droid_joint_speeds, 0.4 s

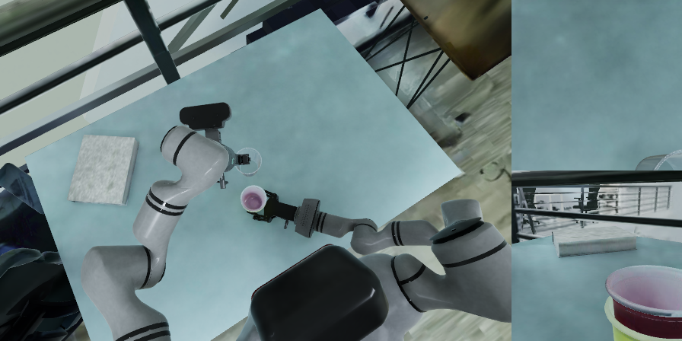R joints -7 98 -157 -85 -124 26 145, 281 -55 29, 72 60 -34, 64 -77 1, 56. L joints -84 -107 100 68 124 98 -217, 380 -53 189, 17 -24 -96, -47 -87 14, 4. Camera 167 14 855, 24 -14 -96, -52 -86 0

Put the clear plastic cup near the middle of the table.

[0.00, 0.00, 0.00, 0.00, 0.00, 0.00, 0.00, 0.18, -0.07, -0.24, 0.09, -0.58, 0.26, -0.43, -0.17, 0.97]
